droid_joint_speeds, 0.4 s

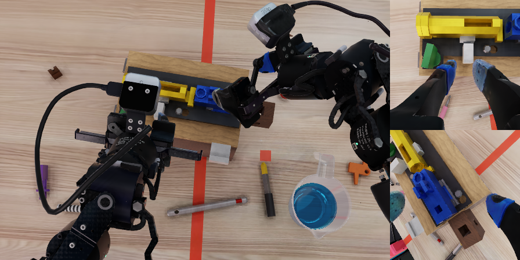R joints 43 30 -43 69 69 23 -62, 365 -48 175, 19 64 -75, 68 -64 -37, 91. L joints -3 -12 28 114 -4 23 69, 304 74 169, 64 -9 -76, -12 -99 1, 20. Camera 128 1 819, 24 1 -97, 6 -100 0

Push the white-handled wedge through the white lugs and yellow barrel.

[0.06, -0.10, -0.14, 0.04, -0.22, 0.16, 0.05, 0.09, 0.13, -0.39, -0.42, 0.25, -0.45, -0.27, 0.10, 0.72]
